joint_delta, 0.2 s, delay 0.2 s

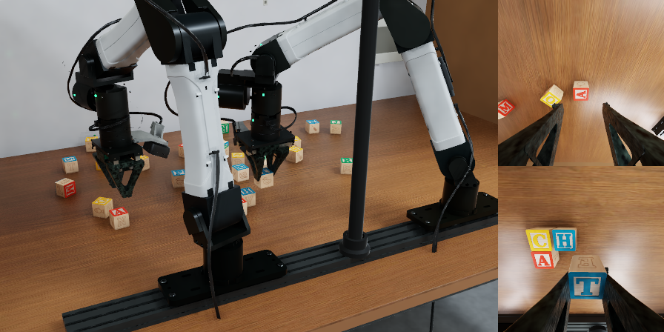R joints 55 114 85 -59 6 53, 237 52 76, 10 -3 -99, 2 -100 3, 29. L joints 16 100 70 -61 0 100, 290 333 81, -3 0 -100, -99 -12 3, 54. Camera -704 541 548, 83 -40 -39, -44 -90 0

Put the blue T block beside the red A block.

R623552555499513631489 L501507497516499511499
